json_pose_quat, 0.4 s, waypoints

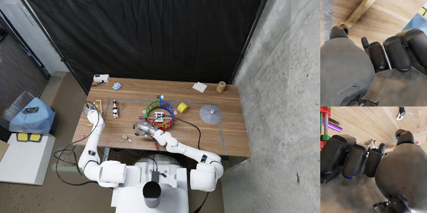R 390 200 123, 0 42 -91, -92 -35 -16, 33, tips -74 -142 230, -70 -183 231, -31 -138 134, -12 -143 127, 7 -146 125. L 558 561 65, 0 -7 -100, 45 89 -6, 34, tips -54 149 220, -53 193 221, -18 147 127, 0 153 117, 17 159 112. Camera -125 -11 1378, 51 2 -86, 5 -100 1
{"right": {"position": [0.390, 0.200, 0.123], "rotation": [0.180, -0.813, 0.541, 0.122], "gripper": 0.033, "thumb": [-0.074, -0.142, 0.230], "index": [-0.070, -0.183, 0.231], "middle": [-0.031, -0.138, 0.134], "ring": [-0.012, -0.143, 0.127], "little": [0.007, -0.146, 0.125]}, "left": {"position": [0.558, 0.561, 0.065], "rotation": [0.007, 0.232, 0.972, -0.034], "gripper": 0.034, "thumb": [-0.054, 0.149, 0.220], "index": [-0.053, 0.193, 0.221], "middle": [-0.018, 0.147, 0.127], "ring": [0.000, 0.153, 0.117], "little": [0.017, 0.159, 0.112]}}

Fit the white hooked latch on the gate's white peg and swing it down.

{"right": {"position": [0.370, 0.260, 0.045], "rotation": [0.153, -0.769, 0.585, 0.206], "gripper": 0.036}, "left": {"position": [0.558, 0.562, 0.065], "gripper": 0.037, "index": [-0.053, 0.192, 0.221]}}
